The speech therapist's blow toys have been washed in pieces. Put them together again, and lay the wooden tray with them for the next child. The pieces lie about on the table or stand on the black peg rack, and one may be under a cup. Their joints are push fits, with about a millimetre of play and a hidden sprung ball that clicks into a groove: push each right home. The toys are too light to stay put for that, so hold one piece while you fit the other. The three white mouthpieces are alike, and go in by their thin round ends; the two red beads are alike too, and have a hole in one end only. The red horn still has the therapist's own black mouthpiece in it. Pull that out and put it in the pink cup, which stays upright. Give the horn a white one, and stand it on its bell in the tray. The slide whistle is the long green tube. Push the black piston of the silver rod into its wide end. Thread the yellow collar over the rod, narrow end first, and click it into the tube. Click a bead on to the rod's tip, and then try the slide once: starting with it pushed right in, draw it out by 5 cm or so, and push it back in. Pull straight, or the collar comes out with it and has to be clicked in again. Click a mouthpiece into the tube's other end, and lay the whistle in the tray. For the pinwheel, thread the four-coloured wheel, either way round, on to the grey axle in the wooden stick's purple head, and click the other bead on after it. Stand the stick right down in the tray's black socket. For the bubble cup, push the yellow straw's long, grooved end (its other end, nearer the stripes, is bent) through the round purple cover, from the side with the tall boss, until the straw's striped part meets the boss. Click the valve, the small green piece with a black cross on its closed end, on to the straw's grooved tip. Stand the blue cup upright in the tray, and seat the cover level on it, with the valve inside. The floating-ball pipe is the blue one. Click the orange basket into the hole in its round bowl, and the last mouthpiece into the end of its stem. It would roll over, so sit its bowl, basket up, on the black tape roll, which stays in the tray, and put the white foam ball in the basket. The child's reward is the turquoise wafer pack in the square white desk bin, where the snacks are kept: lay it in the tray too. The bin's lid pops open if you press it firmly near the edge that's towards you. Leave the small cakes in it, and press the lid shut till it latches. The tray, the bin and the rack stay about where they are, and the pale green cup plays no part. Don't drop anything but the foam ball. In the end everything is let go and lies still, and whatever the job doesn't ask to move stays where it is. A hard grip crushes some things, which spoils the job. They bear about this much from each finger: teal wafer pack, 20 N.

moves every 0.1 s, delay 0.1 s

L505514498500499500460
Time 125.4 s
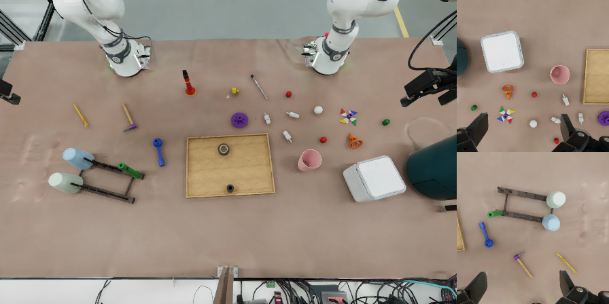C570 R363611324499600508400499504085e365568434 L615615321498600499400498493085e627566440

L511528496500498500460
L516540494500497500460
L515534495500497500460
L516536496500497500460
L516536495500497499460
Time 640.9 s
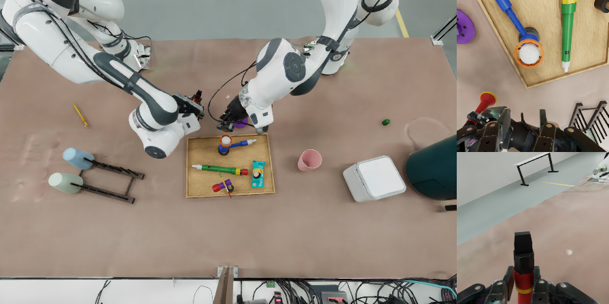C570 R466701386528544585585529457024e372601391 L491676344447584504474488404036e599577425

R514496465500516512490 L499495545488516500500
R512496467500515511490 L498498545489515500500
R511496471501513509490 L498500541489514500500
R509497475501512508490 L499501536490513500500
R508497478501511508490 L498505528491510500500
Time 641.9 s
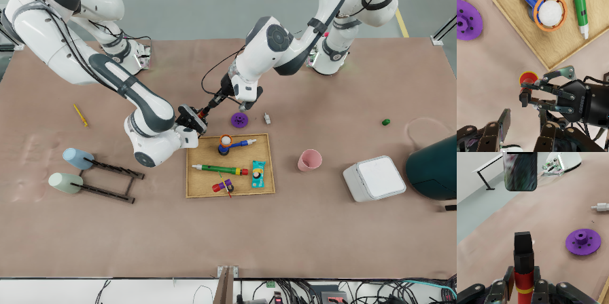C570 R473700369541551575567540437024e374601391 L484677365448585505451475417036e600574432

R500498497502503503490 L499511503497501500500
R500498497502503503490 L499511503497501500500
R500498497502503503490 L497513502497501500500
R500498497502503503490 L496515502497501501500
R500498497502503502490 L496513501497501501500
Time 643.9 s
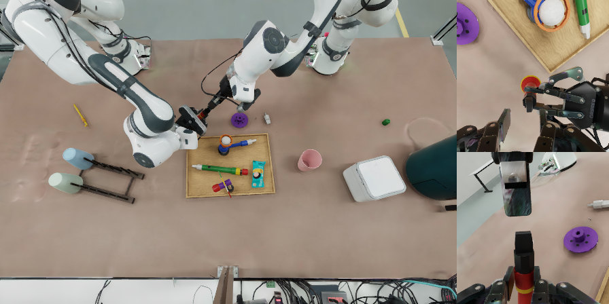C570 R473700368542551575564543436024e374601391 L483681366448585503449472418036e598575432

hold
hold
hold
hold
hold
hold
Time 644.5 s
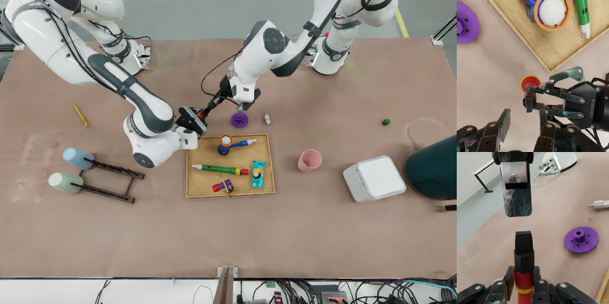C570 R473700368541551575564543436024e374601391 L483681366448585503450472418036e598575432

hold
L497506499501499501500
L494512497501498503500
L493513497500498503500
L492517498
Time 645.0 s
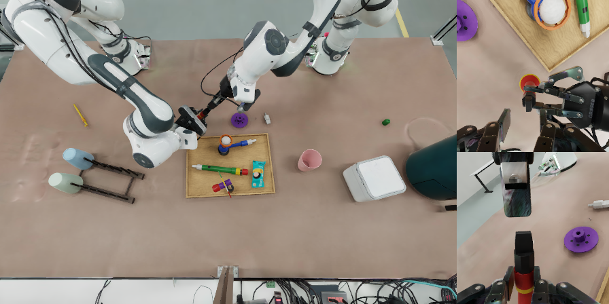C570 R473700368542551575564543436024e374601391 L483682365446584503451472417036e598575431

L491517499
L491516499
L492511498
L491509498
L490508497
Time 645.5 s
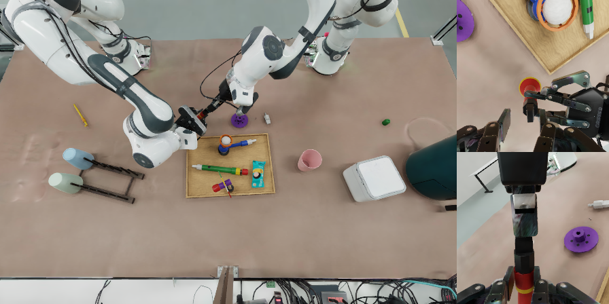C570 R473700368542551575564543436024e374601391 L482687366445584502452471417036e596576430

L489508497
L488508497
L487509497
L488507497
L489505497
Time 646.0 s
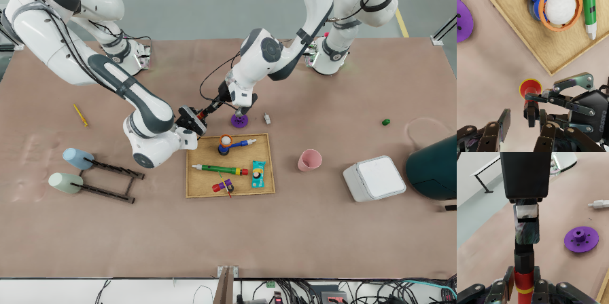C570 R473700368542551575564543436024e374601391 L481689366446584502452471417036e595577429

L490503496
L491501496
L491501497
L491501497
L491502497
L491502497
L492502497
L492502497
L492502497
L492502497
L492502497
L492502497
L494502498
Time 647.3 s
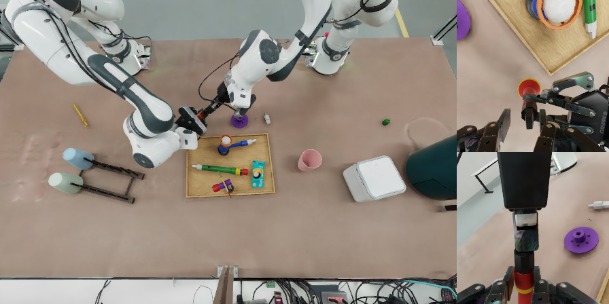C570 R473700368542551575564543436024e374601391 L479690365445584502452471417036e594578428

L496501499
hold
hold
hold
hold
L500499500500500500464
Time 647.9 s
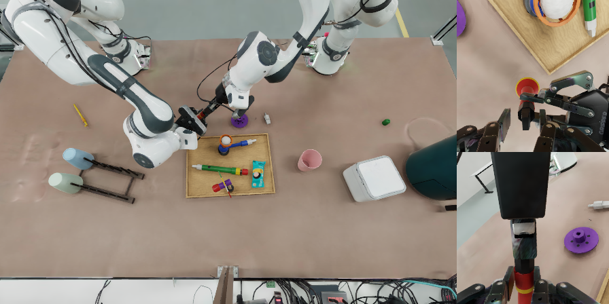C570 R473700368542551575564543436024e374601391 L478690365445583502452471417036e593579427

L501499500500500500464
L501499500500500500467
L501499500500500500483
hold
L501500500500500500494
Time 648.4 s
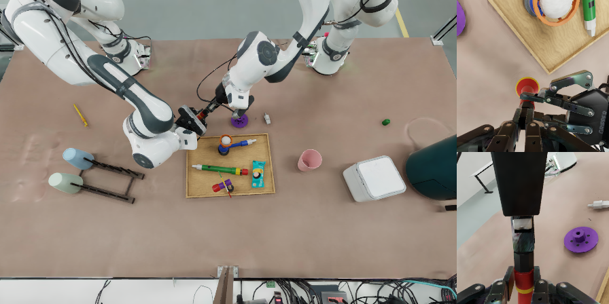C570 R473700368542551575564543436024e374601391 L478690365445583502452471417008e593579427

L501499500500500500492
L501499500500500500491
L501499500500500500491
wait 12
L503496500
L504493499
L507489499
L509486499
L510482498
L512479498
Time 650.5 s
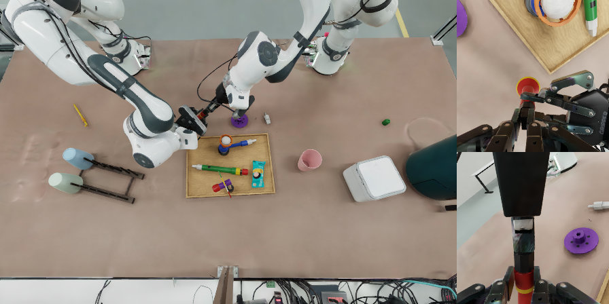C570 R474699368542551575564543436024e374601391 L478690365445583503452472417009e594579427

R498502499 L513476498
R497504499 L514474498
R496504499 L519470496
R496504499 L523467495
R496504499 L534471489499499497491
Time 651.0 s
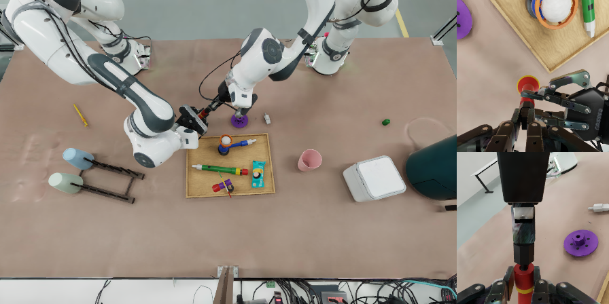C570 R474699368542551575564542436024e374601391 L481686365445583504452472417009e596577429

R496504499 L546479486499499494491
R495503497 L549492490500500492491
R494503496 L554501490500500490491
R495502496 L555506491500500489491
R496501497 L556507490500500488491
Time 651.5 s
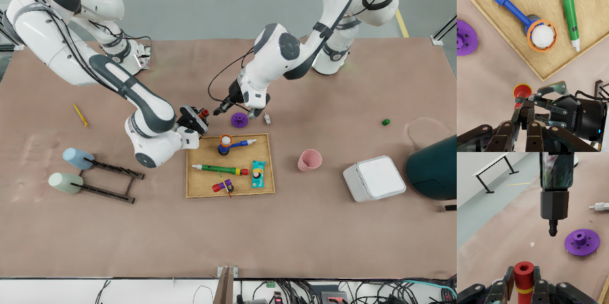C570 R474700369542550576564543436024e375602390 L492679357447585502453472417009e602573431

R497500497 L557506489501499488491
R497500497 L558505488501498488491
R497500497 L558504488501498488491
R497500497 L558504489501498488491
R497500498 L558504489501498488491
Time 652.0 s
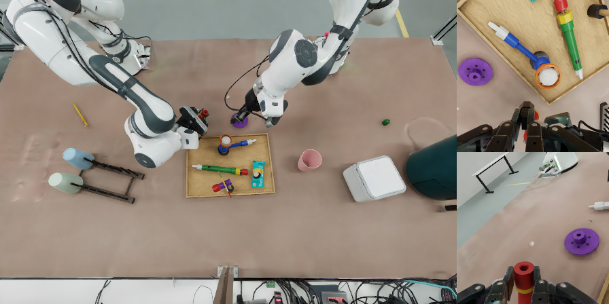C570 R474700369542550576564543436024e375602390 L508681349455589502450477417009e606572431

R497499498 L558504489500498488491
R498499498 L558504489500498488491
R498499499 L558504489500497488491
R499499499 L557504490501497488491
R499499499 L557504489501497488491
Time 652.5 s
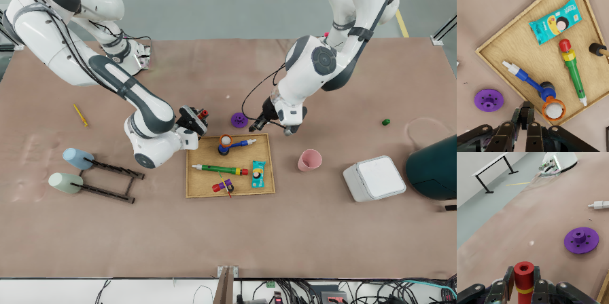C570 R474700368542551576564543436024e374602390 L525683342464593501449481416009e609571431

R499499499 L557504489501497488491
R499499499 L557503488500497488491
R499499499 L556503488500497488491
R499499499 L556502488500497488491
R499499499 L555502488500498488491
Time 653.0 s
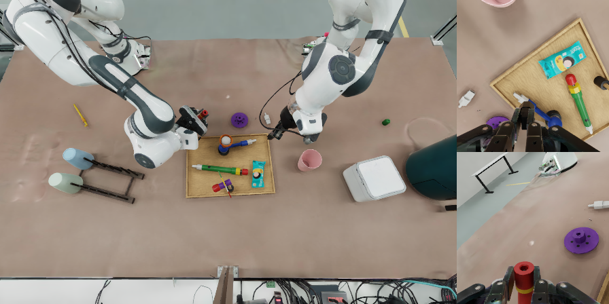C570 R474700368542551576564543436024e374602390 L543686334474597500448486416009e612571430

R499499499 L555501487500498488491
R499499499 L555501486500498488491
R499499499 L554501485500498488491
R499499499 L554501483500498488491
R499499499 L554502482500498488491
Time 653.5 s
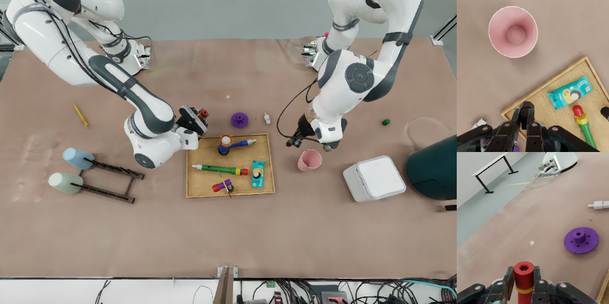C570 R474700368542551576564543436024e374602390 L560687328484599499448491415009e614571428

L550503482501498489491
L545505483501498489491
L539506484501499490491
L534508485500500490491
L526508488500500491491
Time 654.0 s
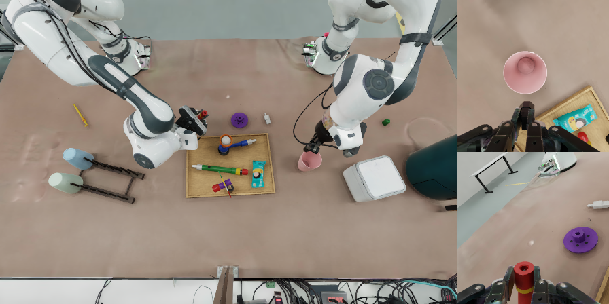C570 R474700368542551575564543436024e374602390 L575687323491600499450494413009e616571427

L522510490501500492491
L519510491501500493491
L519510491501500493491
L519510491500501493491
L516510492500501493491
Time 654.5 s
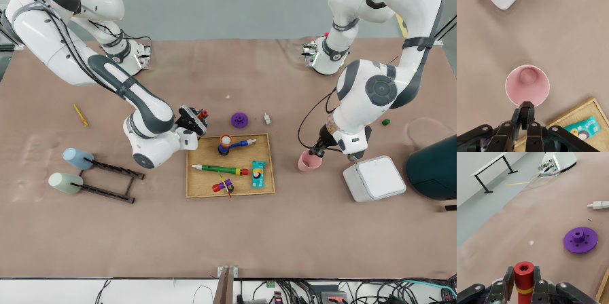C570 R474700368542551575564543436024e374601390 L580690321494600499451496413009e616572425

L514511494500501494491
L511512494500501495491
L510511494500501495491
L510509493499501495491
L510507493499501495491
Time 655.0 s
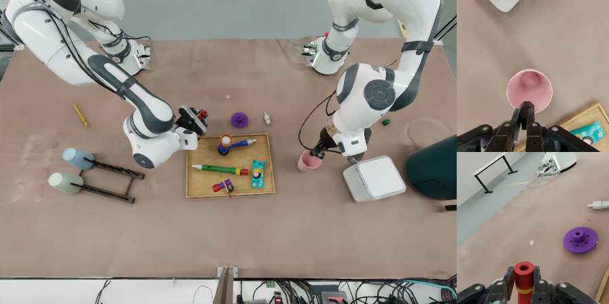C570 R474700368542551575564543436024e374601390 L581692320495600500450498413009e615573424

L509505493499501495491
L509504494499501495491
L509503494499500495491
L509503494499500495491
L509503494499500495491
L509503494499500495491
L509503494499500495491
L508503494499500496491
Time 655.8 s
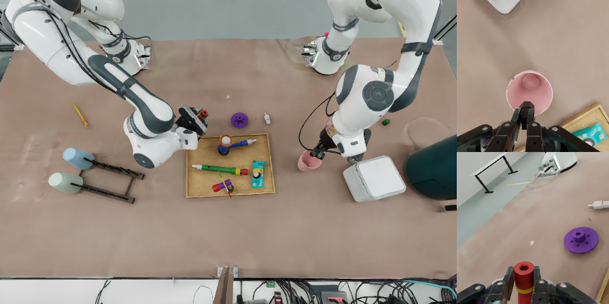C570 R474700368542551575564543436024e374601390 L582693320497600500450498414009e615573423

L505503496
L501502498
hold
hold
hold
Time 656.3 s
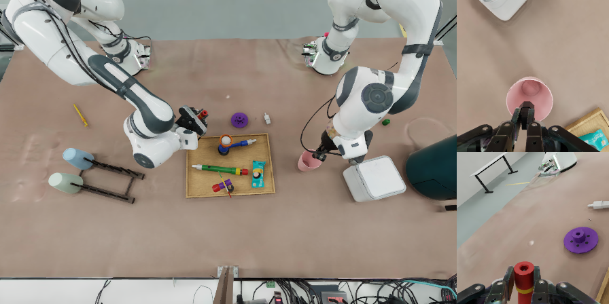C570 R474700368542551575564543436024e374601390 L583694319499600499449499414009e615574423

hold
hold
hold
hold
hold
L501505500
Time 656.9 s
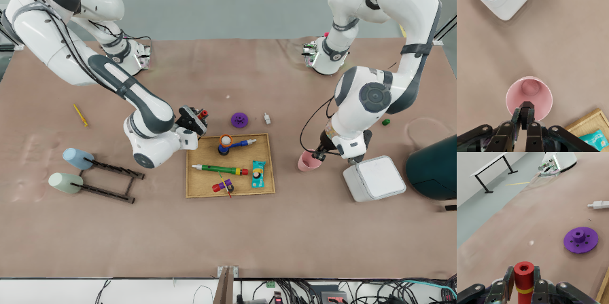C570 R474700368542551575564543436024e374601390 L583694319500600499450499413009e614574423

L500510500
L500515500
L499518500
L499519501
L499518502
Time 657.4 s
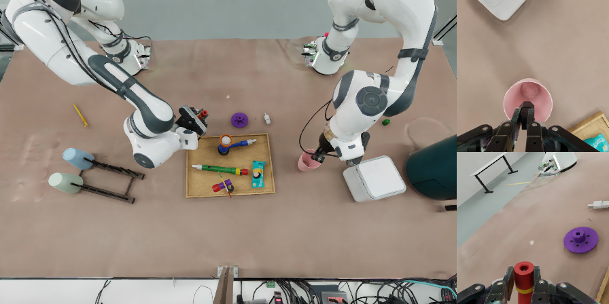C570 R474700368542551575564543436024e374601390 L583697318500600499450499413009e613575421

L498518503
L498517503
L498517504501500501491
L498517505
L497517505
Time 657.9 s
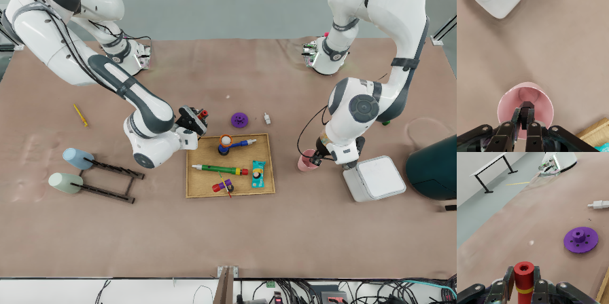C570 R474700368542551575564543436024e374601390 L584704317501600499450500414009e611577418

L496517504
L496517505
L496517505
L496512505
L495511506
